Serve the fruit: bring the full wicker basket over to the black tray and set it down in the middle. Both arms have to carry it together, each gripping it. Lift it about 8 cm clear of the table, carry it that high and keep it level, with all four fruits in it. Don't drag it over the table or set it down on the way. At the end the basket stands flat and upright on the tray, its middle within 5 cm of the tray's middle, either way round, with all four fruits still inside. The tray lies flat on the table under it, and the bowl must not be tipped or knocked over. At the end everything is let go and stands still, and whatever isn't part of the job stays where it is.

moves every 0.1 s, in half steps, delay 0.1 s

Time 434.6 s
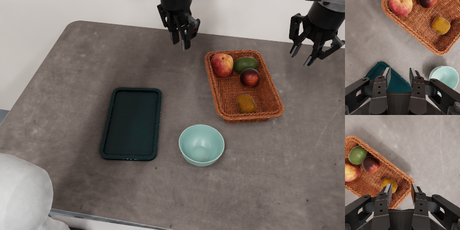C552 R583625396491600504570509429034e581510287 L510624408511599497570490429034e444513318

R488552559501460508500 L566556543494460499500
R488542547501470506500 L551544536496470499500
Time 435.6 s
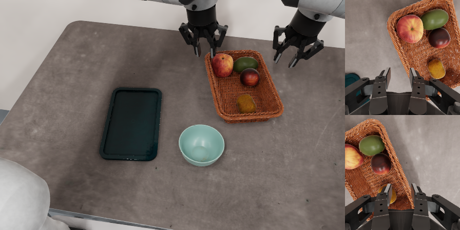C552 R581641409485599502595515472034e582518306 L526641417517598498594483471034e452524335

R492540526503468508500 L522540521496466499500
R492536522503470508500 L519536517498468498500
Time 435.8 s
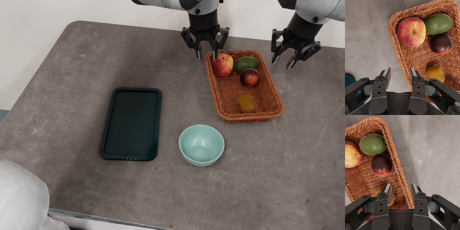C552 R581643410485599501597515480034e582520308 L527643418518598498596482479034e453526336

R493534519504472510500 L519536515497468496500
R493534517501474508500 L518534511497472496500
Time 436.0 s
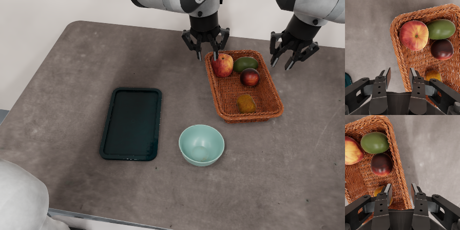C552 R580645411483599500598517489034e583521310 L528645419518598500598482487034e454527337

R494532515501476508500 L515532507497474496500
R494532515501478508500 L515530507497474496500
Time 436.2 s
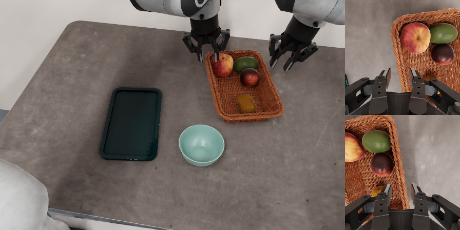C552 R580647411483599500598517495034e584522312 L529647420519598500598481493034e455528338

R494530513501480508500 L513530506497476496500
R494530511501480508500 L511530506497476496500
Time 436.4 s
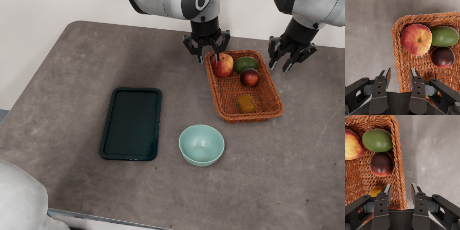C552 R581649412482598499598518500034e584523313 L529648420520598501598480498034e456528338

R493528509501482508500 L509528505497478496500
R491522510501488508500 L507524503498484498500
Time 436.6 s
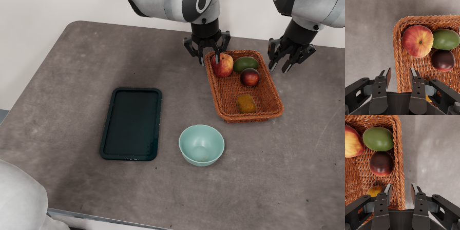C552 R581650412482598499598518504034e584523313 L530650420520598501598480502034e456529339

R491516510501494506500 L506518501498488498500
R493512509501496506500 L506514501498492498500
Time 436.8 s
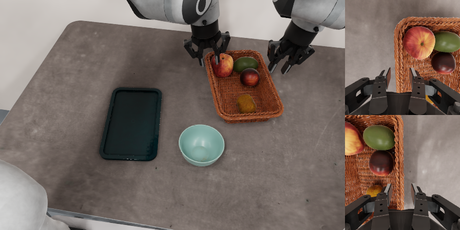C552 R580651412481598498598519506034e585524314 L530650420520598501598480505034e456529339

R493510509 L506510501500494498500
R493510509 L506510501
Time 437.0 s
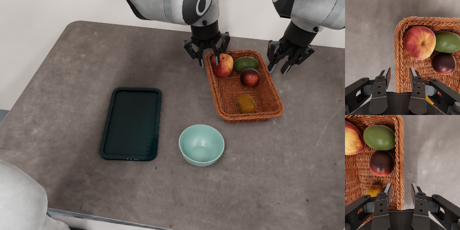C552 R580650412481598498598519507034e585524314 L530650420520598501598480505034e457529339

R493510507 L506510501
R495510507 L506510501
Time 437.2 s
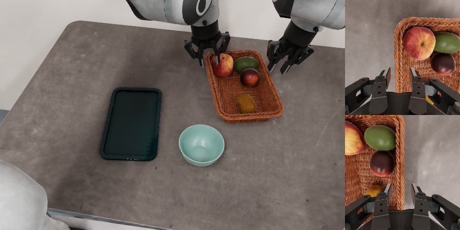C552 R580651412480598498598520507034e585524314 L530651420521598501598479506034e457529339

R499508504 L504508499
R499504504 L502504502
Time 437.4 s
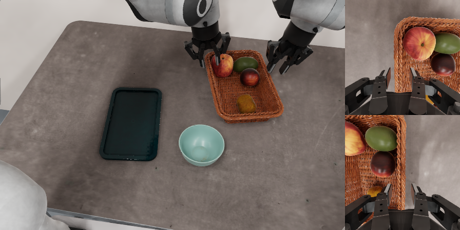C552 R580652413479598498598521507034e585525315 L530652420521598501598479507034e457530339

hold
hold
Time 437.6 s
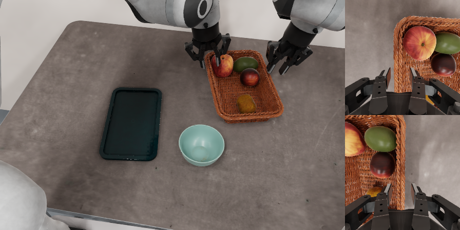C552 R580652413479598498597521507034e586525316 L531652420521598501598479507034e458530339

hold
hold
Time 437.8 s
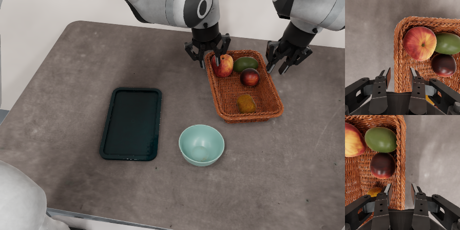C552 R579652413479598498597521508034e586525316 L530652421521598502598479507034e458530339

hold
hold
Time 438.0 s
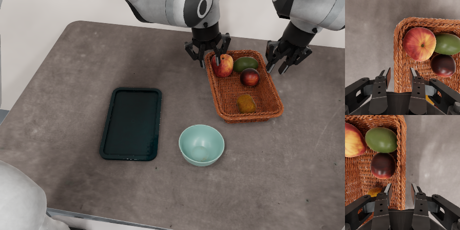C552 R579652413479598498597521508034e586525316 L531652421521598502598479507034e458530339

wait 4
R497514494 L500516500
R492530491 L500532500
R488544490 L502546502
R486554490 L507550503
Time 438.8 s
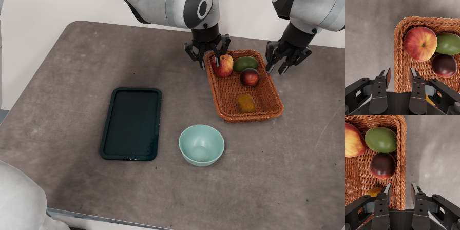C552 R579654413479598499597521507034e586526316 L530655420521598501598479508034e458531341

R486554492 L509548505
R489544496 L509538507
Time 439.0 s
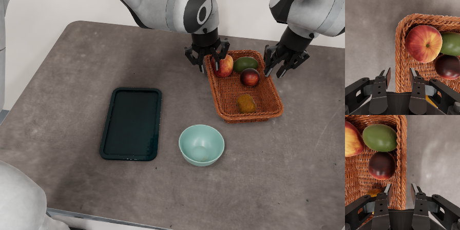C552 R578657412479598498597521507034e586527318 L531658420521598501598479508034e459533342

R491536497 L510528509
R494528499 L508520509
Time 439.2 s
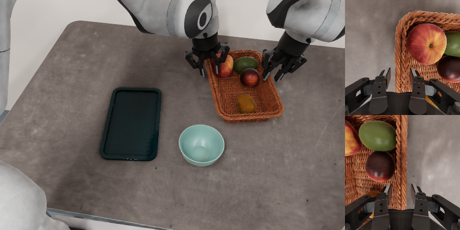C552 R578660412479598498597521507034e586528319 L531661420521598500597479508034e460534343

R494524499 L507518507
R492524499 L507518507
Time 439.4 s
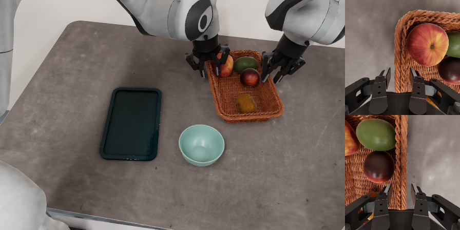C552 R578661412479598498598521507034e586529319 L532662420521598500597479508034e460535343

R492526499 L507520505
R492524499 L505516505
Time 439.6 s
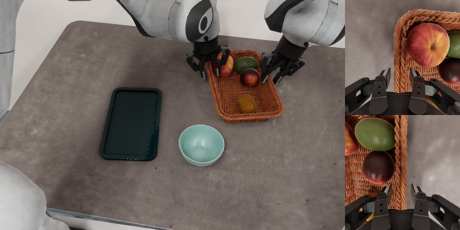C552 R577662412479598498597521507034e586529320 L532663420521598500597479508034e461536344

R494518499 L503512506
R496514499 L503506508
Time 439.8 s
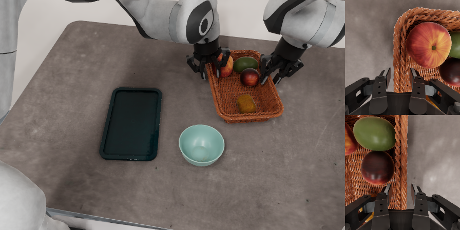C552 R577664412479598498598521507034e586530320 L532664420521598500597479508034e461537344

R496510501 L501502508
R496508501 L501500506
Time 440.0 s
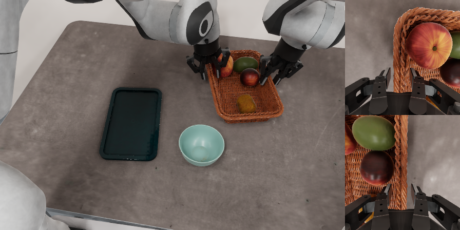C552 R577664412479598498598521507034e586530321 L532665421521598501597479508034e461537344

R496508501
R496506501
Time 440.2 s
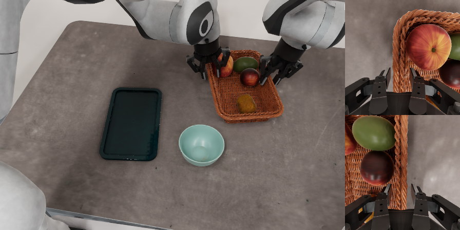C552 R577664412479598498597521507034e586530321 L533665421521598501597479508034e461537344

R498506500
hold
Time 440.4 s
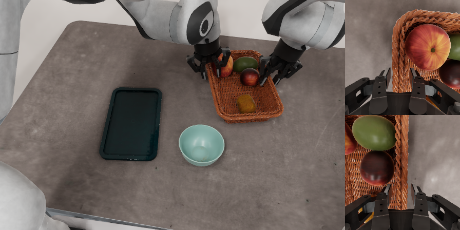C552 R577664412479598498597521507034e586530321 L533665421521598501597479508034e461537344

hold
hold
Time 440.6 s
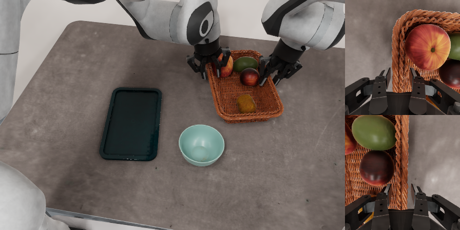C552 R576665412479598498597521507034e585530321 L533665421521598501597479508034e461537344

hold
hold
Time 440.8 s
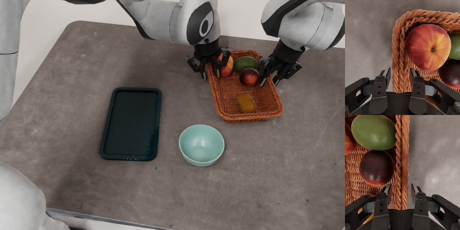C552 R576665412479598498597521508034e585530321 L533665421521598501597479507034e461537344

hold
hold
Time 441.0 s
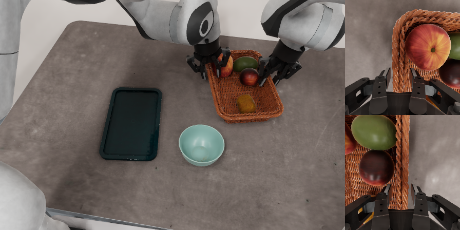C552 R576665412479598498597521508034e585530321 L533665421521598501597479507034e461537344

R502498500500500500466 L500500500500500500466
R502498500500500500466 L500500500500500500466
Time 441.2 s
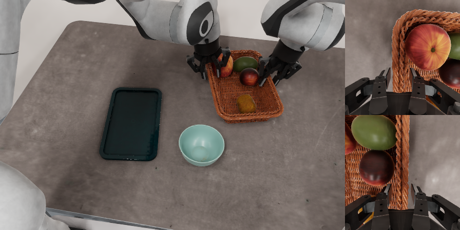C552 R576665412479598498597521507031e585530321 L533665421521598501597479507032e461537344

R502498500500500500469 L500500500500500500468
R498498498500500500483 L504500497498500500483
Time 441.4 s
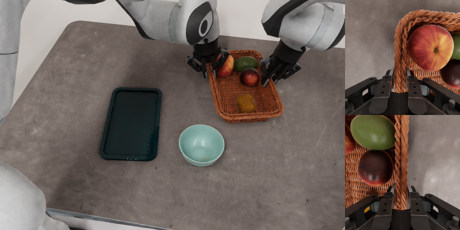C552 R577665412479598499597521507016e586530321 L532665421521598502598479506017e461537344

R498496498500500500484 L503500495498498500483
R498496498500500498484 L503500495498498500483
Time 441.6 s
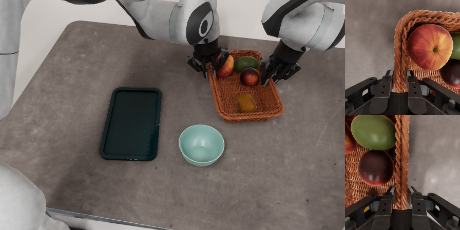C552 R577665412479598499597521507016e586530321 L532665421521598502598479506017e461537344

R498496498 L503500495
R498496498 L503500495
R498496498 L503500495
R498496498 L503500495
R498482498 L503486495
R498468498 L503472495
R498432498 L503434495
R498398498 L501400496
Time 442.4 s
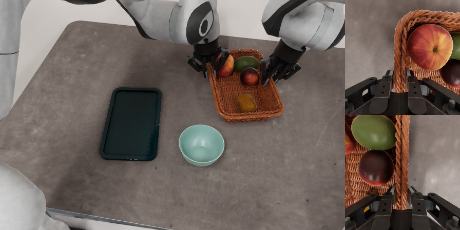C552 R577662412479598499597521508015e585529320 L532663422521598502598479506018e461536344

R497366496 L501366494
R497350496 L499346492
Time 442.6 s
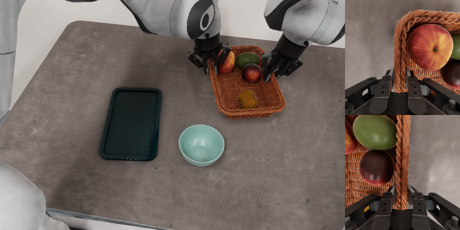C552 R577656413478598499597522508014e585527317 L533657422521598501598479506018e460534342

R497386492 L498380488
R496432490 L498424486
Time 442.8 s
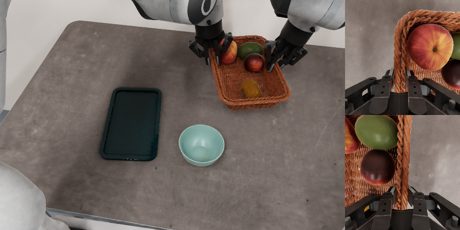C552 R577645413478597499597522509014e585523313 L533646423520598502598480505018e458530339

R498476490 L497466484
R500504490495502497490 L497492484
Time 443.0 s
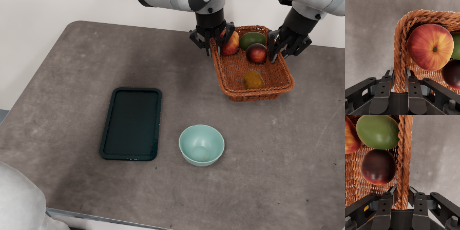C552 R576640413478598500597522509012e584521310 L533642423520598502598479505018e458528337

R502512489495504497488 L497500484
R503510493495502497488 L498498486
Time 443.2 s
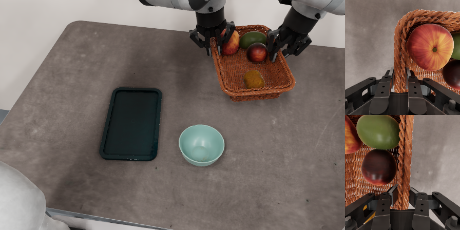C552 R576641412479598499597521508012e584521310 L533643422520598501598480506018e458528337

R504506497498502498488 L496496490
L497492494
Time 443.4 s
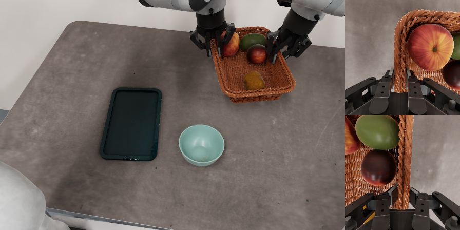C552 R576642412479598498598521508012e584521310 L533643421520598501598480507018e458528337

L495492497
R500496502 L495492497
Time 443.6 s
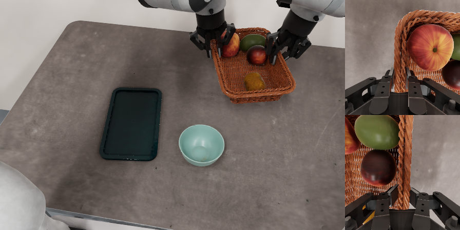C552 R576642412479598498598521508012e584521310 L533643421520598501598480507018e458528337

R500496502 L496492499
R500496502 L496494499
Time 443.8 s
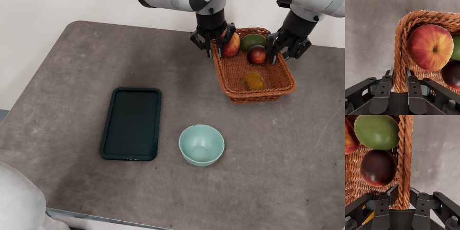C552 R576642412479598498598521507012e584521310 L533642421521598501598479508018e457527336

R500496502 L496498499
R500496502 L496502499
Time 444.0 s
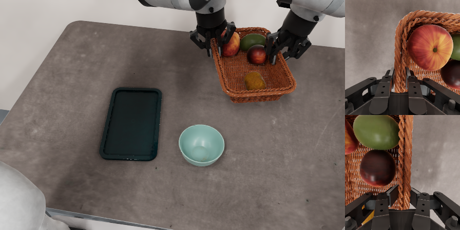C552 R576642412479598498598521507012e584521310 L533642421521598501598479508018e457527336

R502496502 L496504501
R502496502 L496504501
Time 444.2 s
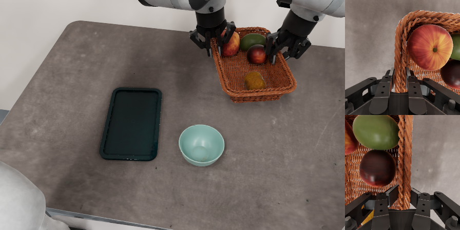C552 R576642412479598498598521507012e584521310 L533642421521598501597479508018e457527336

R502496502 L498504500
R502496502 L498504502
R502496502 L498504502
R502496502 L498504502
R502496502 L498502502
R502496502
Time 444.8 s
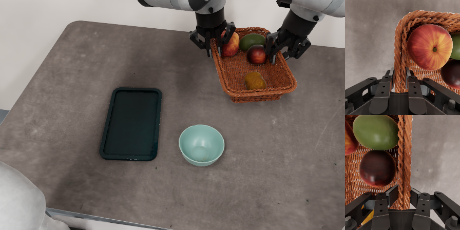C552 R576642412479598498598521507012e584521310 L533642421521598501597479508018e457527336

R502498502
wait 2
R487498496 L485502496
R472498491 L474502492
R450498482 L451502486500504500490
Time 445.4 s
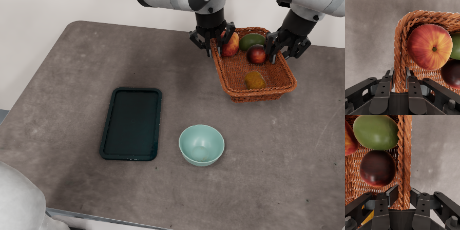C552 R575642412479598498597521508012e584521310 L532642421521598501598479508017e457527336

R430498473500504500490 L433498479
R415500464 L416496470500504500490
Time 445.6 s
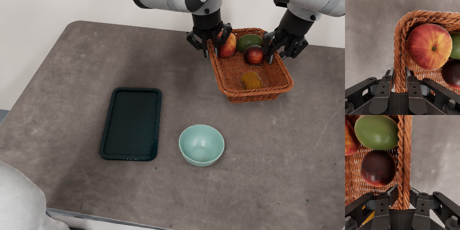C552 R572642412478598498597522507012e584521310 L528643420521598501598479507018e455525335

R405498457 L409494465
R418496457502504498490 L419492465500504500490
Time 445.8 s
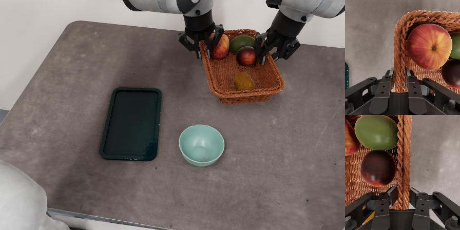C552 R563643409478598497597522506012e581520309 L519643419521598501598479506018e452523333

R417496455 L421490463
R419494453504506497490 L423490463500504500490
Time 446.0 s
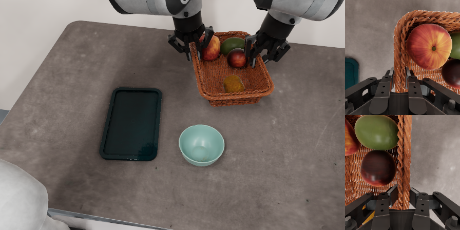C552 R557642407479598497597522506012e580519308 L513643417520598500598480505018e450520330

R415496452504506497490 L418490461502506500490
R436496460504506499490 L438492468
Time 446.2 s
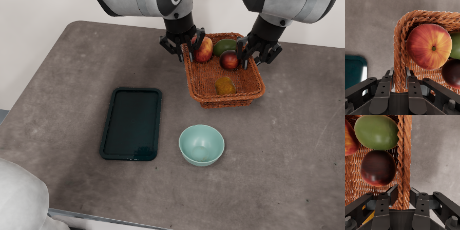C552 R552642405479598498598521505012e578519307 L509643415520598500598480504018e448519328

R434496461 L436492468
R430496461 L434492469
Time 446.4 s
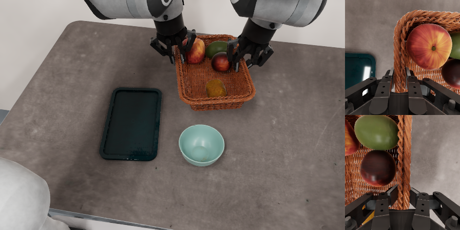C552 R546642403479598498598521504012e577518306 L503643413520598500598480504018e446517326

R420496459502506500490 L423492466500504498490
R435496464502506500490 L438492472
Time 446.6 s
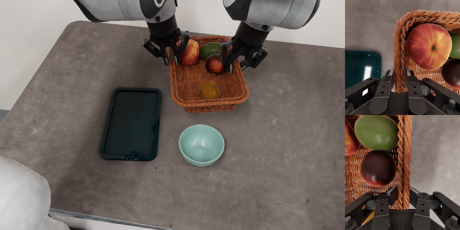C552 R540643400479598498598521503012e575518305 L496643411520598500598480503018e444515323

R431496463504506499490 L434492473500504500490
R428496462504506499490 L432490471502504500490
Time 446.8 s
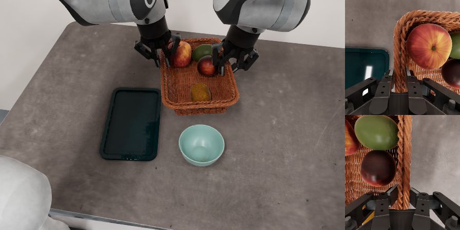C552 R535642399479598498598521503012e574517304 L492643410520598499598480502018e442514322

R420496459504506499490 L424492468
R437496466504504499490 L441492474
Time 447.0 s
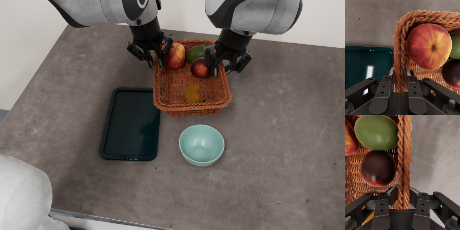C552 R530643397479598498598521502012e573517304 L487643408520598499598480501018e441513320

R433494465504504499490 L436490472502504500490
R431494463504506497490 L434490473
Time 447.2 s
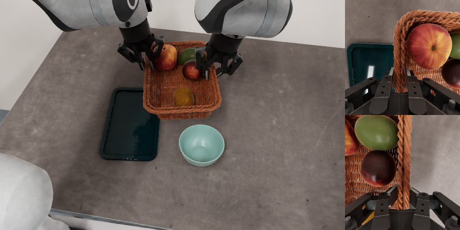C552 R524643395478598498598522501012e571517303 L481643406520598499598480501018e439512318

R422494461504506497490 L426490470502506498490
R438496468504504497490 L441490476
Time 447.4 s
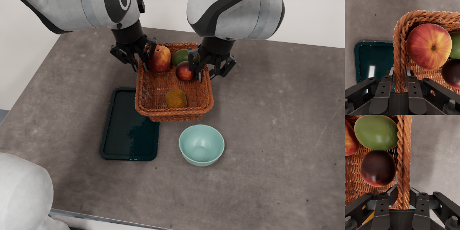C552 R519642393478598498598522499012e570517303 L476643405520598499598480500018e438511315

R433496467 L439490474
R431498465504504497490 L437490474500504500490
